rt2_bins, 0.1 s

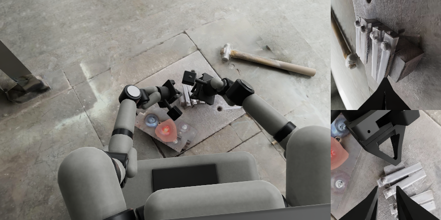R 433 -77 128, 20 50 -84, 95 -32 4, 22. L 467 -33 72, 26 -72 -65, -22 61 -76, 0. Camera 28 69 985, 38 -4 -92, -10 -100 0

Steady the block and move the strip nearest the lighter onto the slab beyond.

0 128 129 122 129 129 126 198 128 128 128 128 128 128 255
